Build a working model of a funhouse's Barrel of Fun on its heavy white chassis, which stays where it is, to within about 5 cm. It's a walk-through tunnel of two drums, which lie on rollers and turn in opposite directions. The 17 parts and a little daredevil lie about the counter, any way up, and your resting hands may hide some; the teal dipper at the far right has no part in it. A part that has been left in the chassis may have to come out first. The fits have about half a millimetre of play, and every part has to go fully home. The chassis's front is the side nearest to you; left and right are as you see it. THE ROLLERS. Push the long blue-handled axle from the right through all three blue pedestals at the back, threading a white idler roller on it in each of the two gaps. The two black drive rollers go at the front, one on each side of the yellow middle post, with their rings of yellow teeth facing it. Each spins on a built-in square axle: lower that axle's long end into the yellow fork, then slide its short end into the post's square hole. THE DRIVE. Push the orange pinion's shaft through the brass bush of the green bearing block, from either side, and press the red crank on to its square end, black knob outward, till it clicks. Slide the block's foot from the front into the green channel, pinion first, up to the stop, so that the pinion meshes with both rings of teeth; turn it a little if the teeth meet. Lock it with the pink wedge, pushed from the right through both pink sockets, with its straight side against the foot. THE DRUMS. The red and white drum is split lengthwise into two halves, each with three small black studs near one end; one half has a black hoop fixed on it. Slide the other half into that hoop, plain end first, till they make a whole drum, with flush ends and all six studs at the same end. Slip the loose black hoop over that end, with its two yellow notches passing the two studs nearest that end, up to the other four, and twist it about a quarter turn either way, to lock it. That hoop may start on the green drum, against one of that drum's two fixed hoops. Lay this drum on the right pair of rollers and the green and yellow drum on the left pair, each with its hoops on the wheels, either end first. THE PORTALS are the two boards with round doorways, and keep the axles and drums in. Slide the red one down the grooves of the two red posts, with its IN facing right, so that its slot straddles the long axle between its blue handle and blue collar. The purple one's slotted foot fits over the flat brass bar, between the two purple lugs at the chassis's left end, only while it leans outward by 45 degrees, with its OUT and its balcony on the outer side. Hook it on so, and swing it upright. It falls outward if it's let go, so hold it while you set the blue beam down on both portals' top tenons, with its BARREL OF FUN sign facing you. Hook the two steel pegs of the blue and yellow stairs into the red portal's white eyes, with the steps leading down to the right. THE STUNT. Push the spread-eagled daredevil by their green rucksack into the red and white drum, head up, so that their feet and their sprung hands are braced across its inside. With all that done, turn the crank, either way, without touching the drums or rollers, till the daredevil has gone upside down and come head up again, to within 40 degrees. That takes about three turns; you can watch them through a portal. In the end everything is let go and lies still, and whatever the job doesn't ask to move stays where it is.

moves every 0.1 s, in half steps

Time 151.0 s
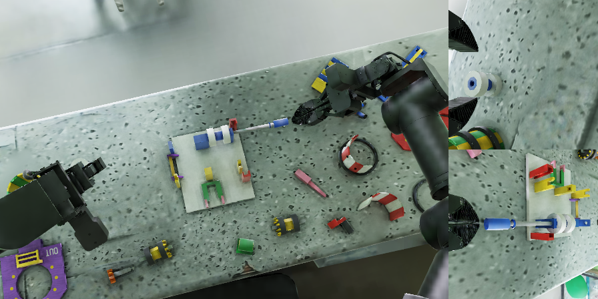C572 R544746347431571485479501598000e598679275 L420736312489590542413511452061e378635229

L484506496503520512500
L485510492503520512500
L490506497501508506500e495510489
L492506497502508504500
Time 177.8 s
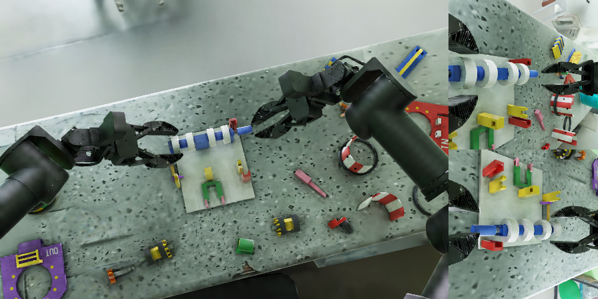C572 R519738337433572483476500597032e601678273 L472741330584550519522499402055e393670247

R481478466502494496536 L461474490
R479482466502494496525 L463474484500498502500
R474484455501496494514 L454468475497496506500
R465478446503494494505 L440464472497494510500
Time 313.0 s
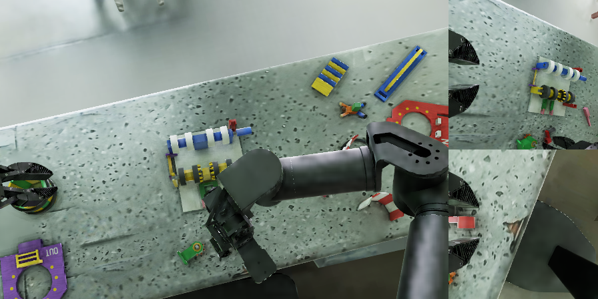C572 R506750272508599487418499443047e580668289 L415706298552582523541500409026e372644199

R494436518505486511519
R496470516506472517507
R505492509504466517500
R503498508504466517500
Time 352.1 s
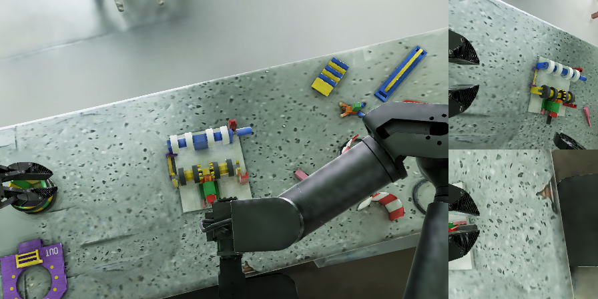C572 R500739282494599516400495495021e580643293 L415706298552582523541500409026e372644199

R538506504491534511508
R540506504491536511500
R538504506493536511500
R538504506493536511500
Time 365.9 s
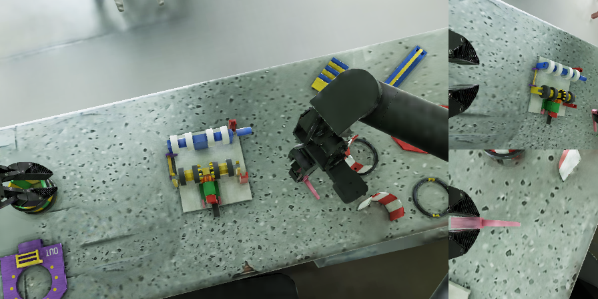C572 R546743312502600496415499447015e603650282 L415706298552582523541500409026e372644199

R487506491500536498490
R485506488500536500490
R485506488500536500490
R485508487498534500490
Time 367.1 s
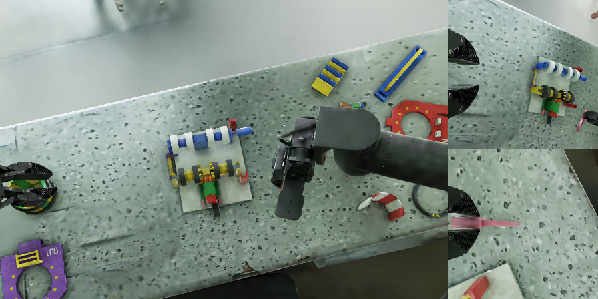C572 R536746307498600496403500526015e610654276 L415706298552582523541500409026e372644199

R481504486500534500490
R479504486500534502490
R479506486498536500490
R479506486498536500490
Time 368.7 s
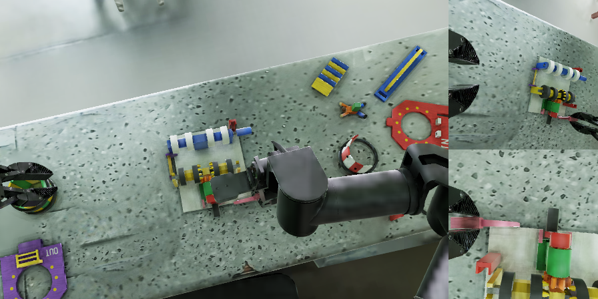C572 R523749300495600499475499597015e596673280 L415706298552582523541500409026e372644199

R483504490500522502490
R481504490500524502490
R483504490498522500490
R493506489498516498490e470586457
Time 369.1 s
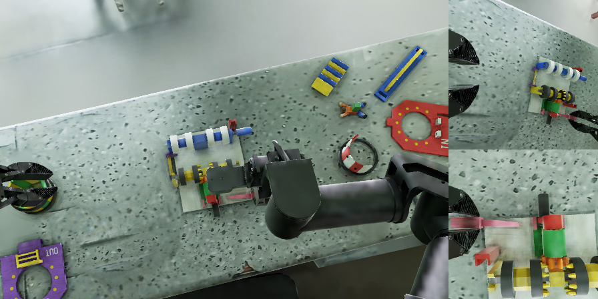C572 R520749301494600501488498599015e592680278 L415706298552582523541500409026e372644199

R496510480498510496490e475564467
R498512478496506498490e486538479
R498512484
hold
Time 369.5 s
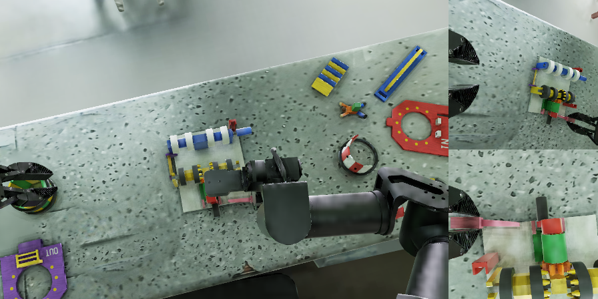C572 R520750298495600500491500600015e589687274 L415706298552582523541500409026e372644199

hold
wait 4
R496502502
R492506503
R487508505
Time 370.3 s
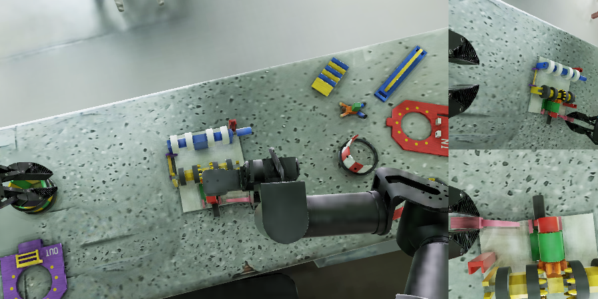C572 R518751299495600500491500600015e588688274 L415706298552582523541500409026e372644199

R487510505
R490508503
R494508499e497494506
R494508499e499494506
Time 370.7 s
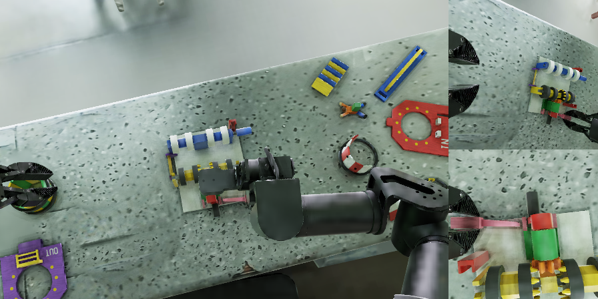C572 R516752299495600500491500600015e586689275 L415706298552582523541500409026e372644199

R500500500
R500500500
hold
hold
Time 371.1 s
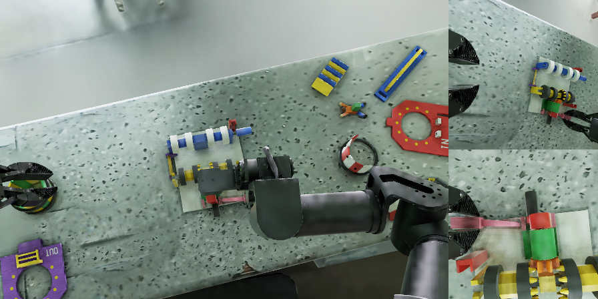C572 R516752299495600500491500600015e586689275 L415706298552582523541500409026e372644199

hold
R500500498
R500500496
R494500495
R488500497
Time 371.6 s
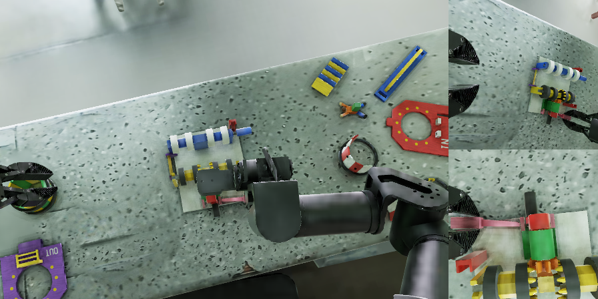C572 R516752299495600500491500600015e585689275 L415706298552582523541500409026e372644199

R486502497
R484500496
R486500497
R486500499
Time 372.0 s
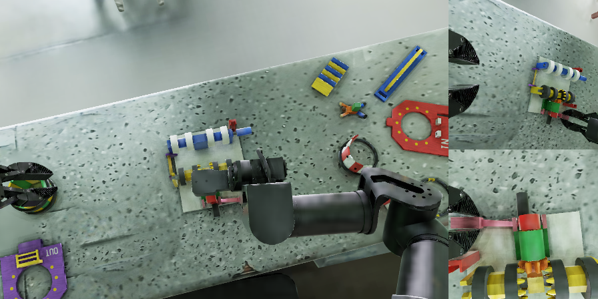C572 R513752299495600500491500600015e583690275 L415706298552582523541500409026e372644199

R488500499
R488500499
R488500501500496500490
R488500501
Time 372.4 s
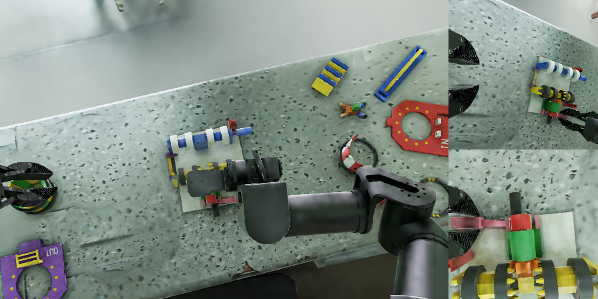C572 R511752299494600499490500599015e581690276 L415706298552582523541500409026e372644199

R488500501500494500490
R486500503500494500490e494484516
R486500503500494500490e492480519
R500500500500500500490
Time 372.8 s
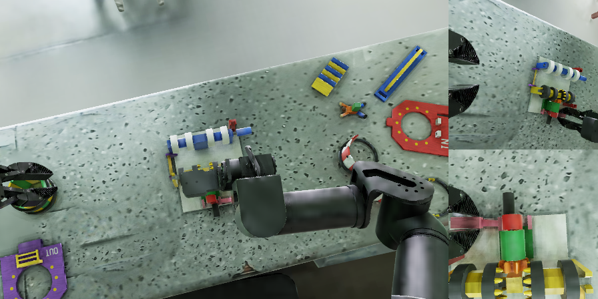C572 R508752299494600499486501599015e579688278 L415706298552582523541500409026e372644199

R500500500500500500490
hold
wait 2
R502500500500502500490
R506498499502504500490
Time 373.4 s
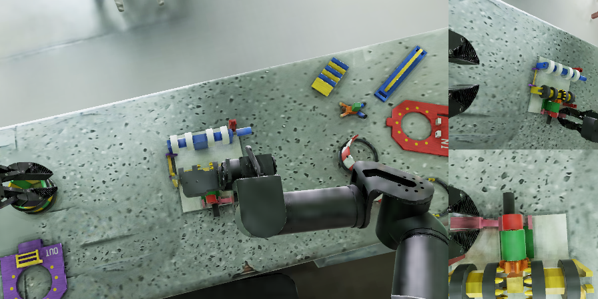C572 R509752299495600499487500599015e579689278 L415706298552582523541500409026e372644199

R504498498
R502500498
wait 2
R500500502
R498498502
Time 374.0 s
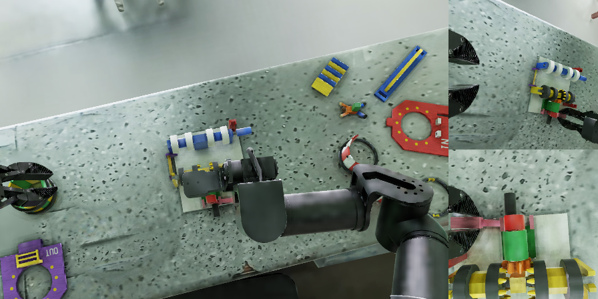C572 R509752299495600499488500599015e580690277 L415706298552582523541500409026e372644199

R498498502500498500490
R496498500
R490498501500496500490
R486498503500494500490
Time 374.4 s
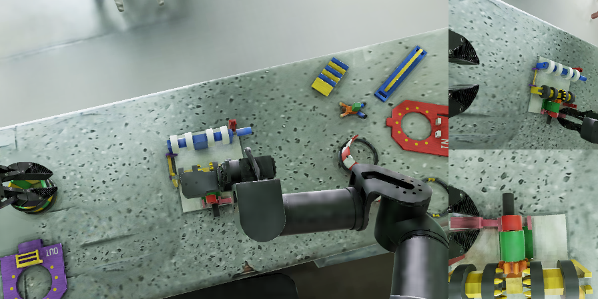C572 R508752299495600499486500599015e579689277 L415706298552582523541500409026e372644199

R490498501e494482516
R490498501500496500490e494478518
R500500500500500500490
R500500500500500500490
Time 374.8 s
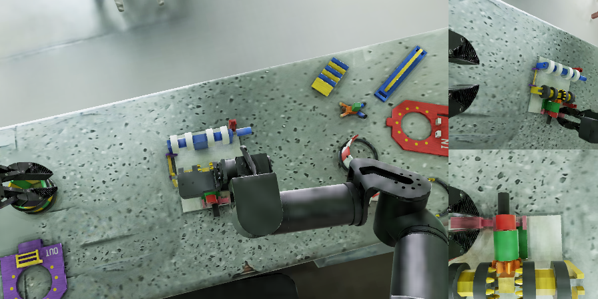C572 R506752299495600499484500599015e578687279 L415706298552582523541500409026e372644199

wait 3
R504498500
R506496501
R506496501
R502498500
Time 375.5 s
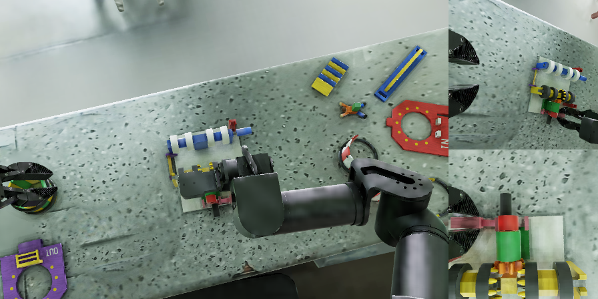C572 R507752299495600499484500599015e578687279 L415706298552582523541500409026e372644199

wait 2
R500498500
R498498500
R492498501500498500490
R486498501500494500490
R488498501
R488498501
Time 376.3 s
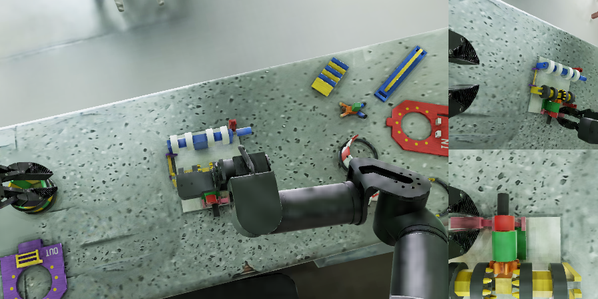C572 R506752299495600498482501598015e578687280 L415706298552582523541500409026e372644199

R484498500e489486513
R486498501e491484513
R490498501
R488498499
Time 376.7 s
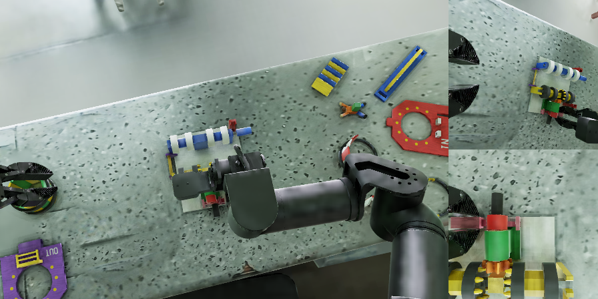C572 R504752299495600498482501598015e576685281 L415706298552582523541500409026e372644199

R486498499
R500500500
R500500500
hold
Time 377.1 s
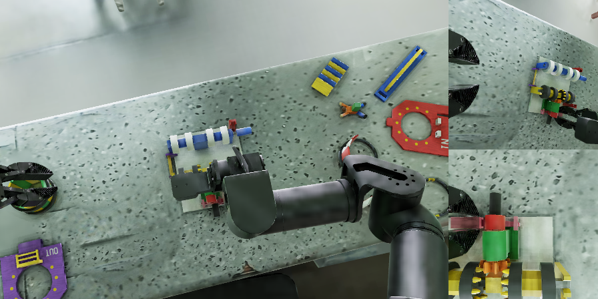C572 R504752299495600498481501598015e575686281 L415706298552582523541500409026e372644199

hold
hold
R498500500500500500514
R498500500500500500507
hold
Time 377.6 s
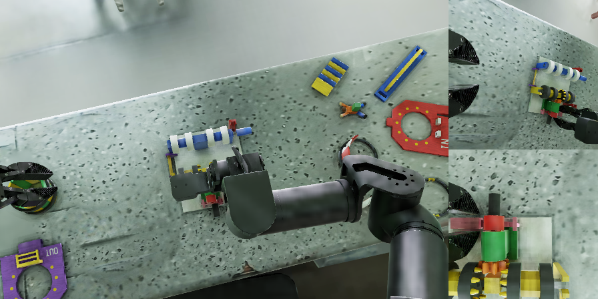C572 R503752299495600498481501598022e575686281 L415706298552582523541500409026e372644199

hold
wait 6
R500480500
R500460498
R498472500
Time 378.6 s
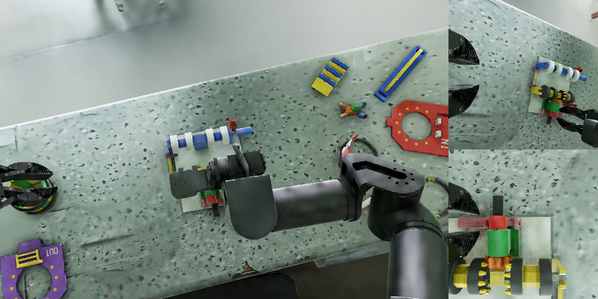C572 R503747299495600499482500598022e575686281 L415706298552582523541500409026e372644199

R498494498
hold
hold
hold
R524502504497500508479
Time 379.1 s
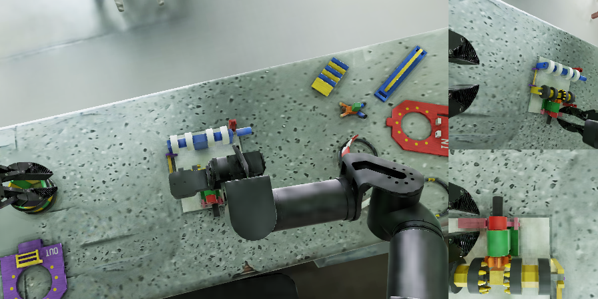C572 R503747299494600498481500598018e576686280 L415706298552582523541500409026e372644199

R543506508496500516479
R538508504497502512487
R528506499497502512500e553506469
R528506503499500514500e558504465
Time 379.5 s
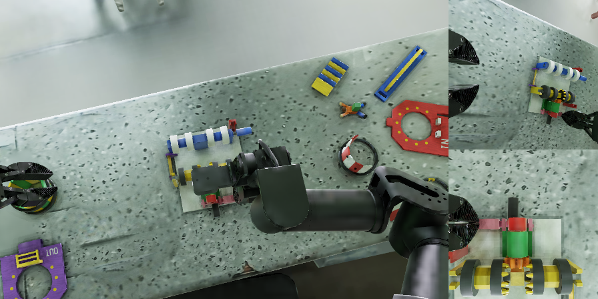C572 R510748300485599497481500598000e587690273 L415706298552582523541500409026e372644199

R533506507499500512500
R520506500497500508500
R512510501
R504514500
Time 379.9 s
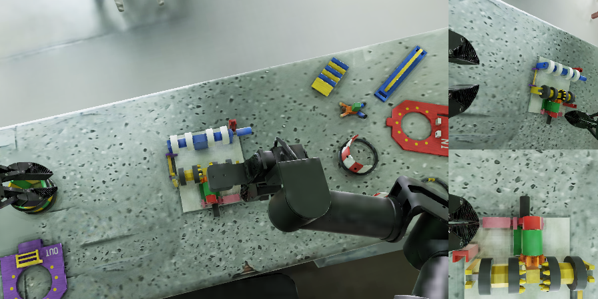C572 R513749301480598496481500598000e594691268 L415706298552582523541500409026e372644199

R504518498
R504518498
R504516498e506498499
R504516498e506498499
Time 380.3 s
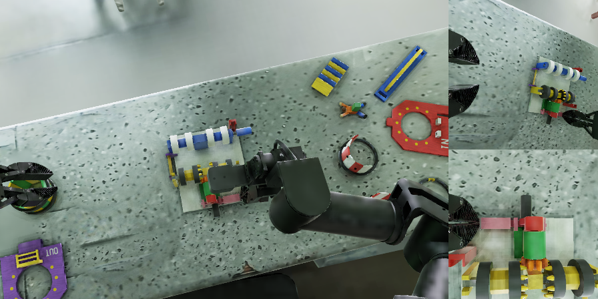C572 R513752301480598496481500598000e594692267 L415706298552582523541500409026e372644199

R506510501
R504506500
R504504498
R504502498
R504502498
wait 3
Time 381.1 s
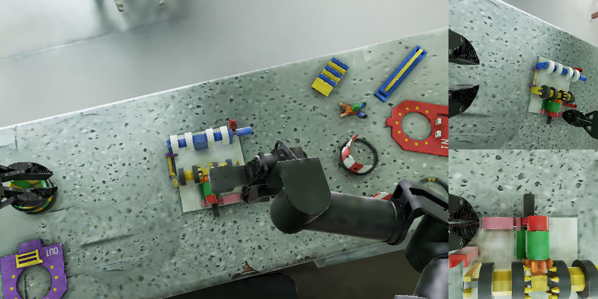C572 R514753301480598496481500598000e594692267 L415706298552582523541500409026e372644199

hold
R494502497
R488502497
R484502496
R500500500
R500500500
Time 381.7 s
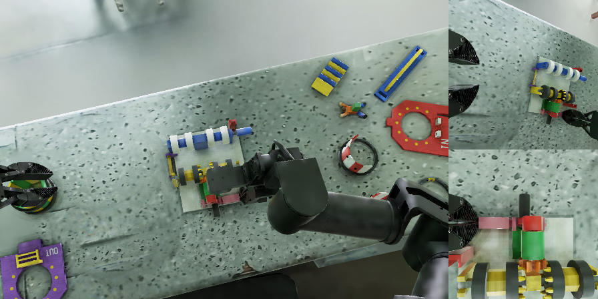C572 R513753301480598496481500598000e593692267 L415706298552582523541500409026e372644199

hold
hold
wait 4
R496502500
R494504499
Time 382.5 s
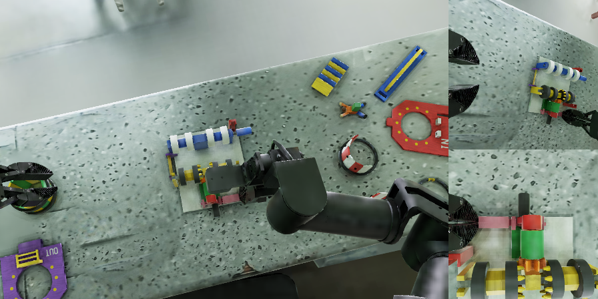C572 R512753301480598496481500598000e593692268 L415706298552582523541500409026e372644199

R492504497
R500500500
R500500500
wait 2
R508490497
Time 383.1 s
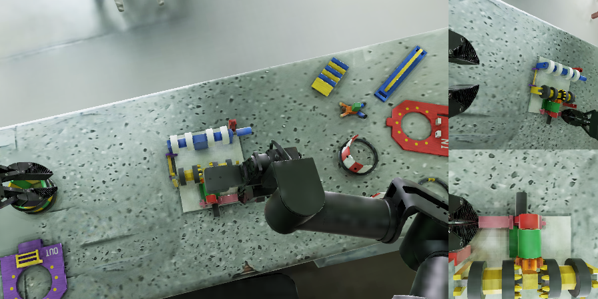C572 R512753301480598496481500598000e593692268 L415706298552582523541500409026e372644199

R517480494
R518460496
R515444495
R510426499
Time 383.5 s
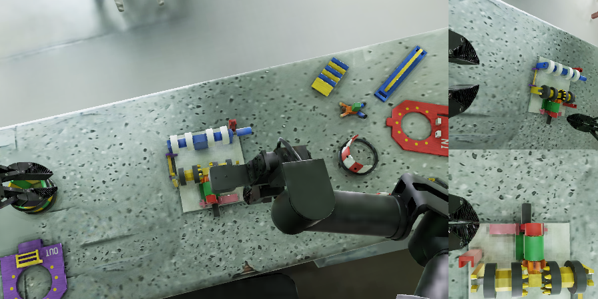C572 R515745298480598495481501598000e595688270 L415706298552582523541500409026e372644199

R508416497
R504444504
R499480506e505478513
Re506488505
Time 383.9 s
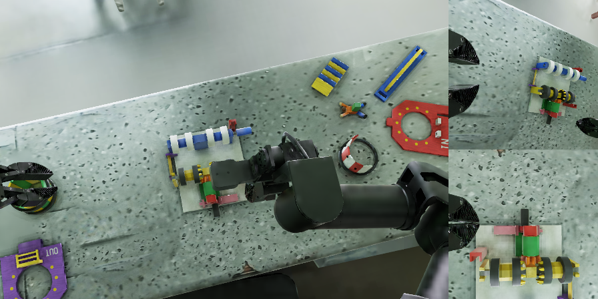C572 R515736298480598495481501598000e596682274 L415706298552582523541500409026e372644199

R504496502
hold
hold
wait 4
R529496509502502498525
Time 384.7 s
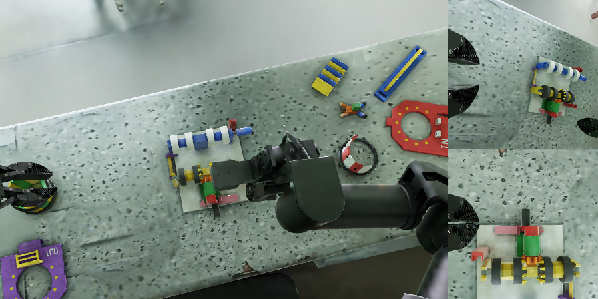C572 R517736299480598496481500598002e598681273 L415706298552582523541500409026e372644199

R557492516502504496525
R571492517501504494521
R545496510500502496508
R547496511500502496500e535470489
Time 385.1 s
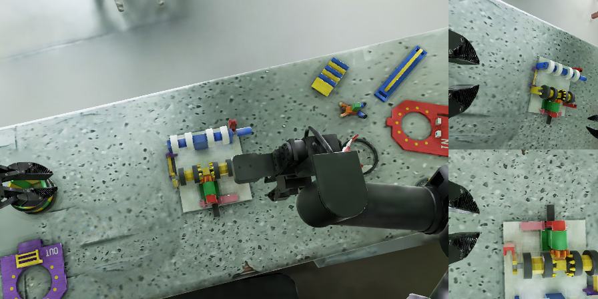C572 R528735301483599497483500599024e606678269 L415706298552582523541500409026e372644199

R559494512499502494500e544462482
R574486523503506492500
R545492512
R545494510500502496500
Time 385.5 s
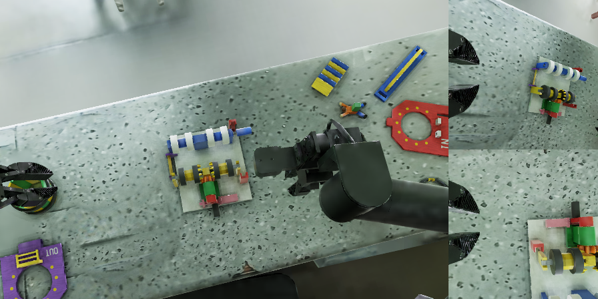C572 R539733304487599498485500599024e613672265 L415706298552582523541500409026e372644199

R559494512500502496500
R572492519503504494500
R549496513e526468482
R547496513500504496500e524466484
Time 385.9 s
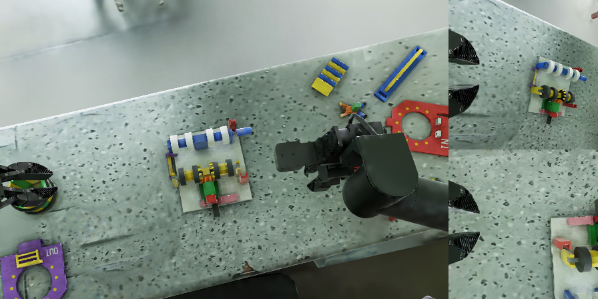C572 R551732307490599499487500599025e620666260 L415706298552582523541500409026e372644199

R563492516501504494500
R574490521501506494500
R549494513
R549494513501504494500
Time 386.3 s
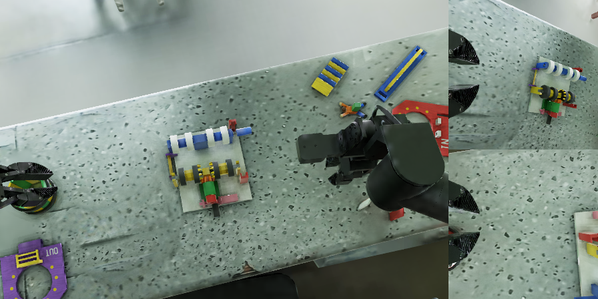C572 R562730310493600499489500599025e625660255 L415706298552582523541500409026e372644199

R559494514501502494500
R569492517501504494500
R549496511
R539498510500502496500
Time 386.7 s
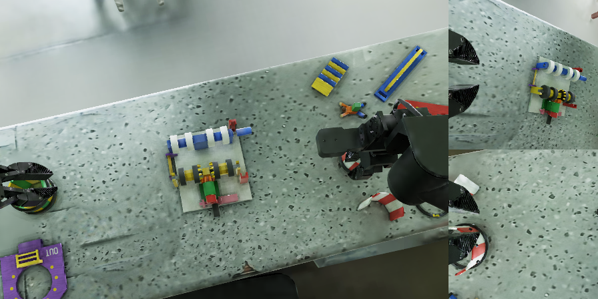C572 R573729312497600500491500600025e628655251 L415706298552582523541500409026e372644199

R537496508
R537496508500504496500
R531498507
R524498506
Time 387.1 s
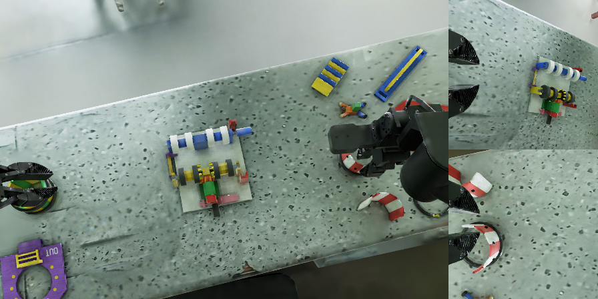C572 R580728314499600500492500600025e629652249 L415706298552582523541500409026e372644199

R520498504
R516498504
R516500504500502498500
R516500504
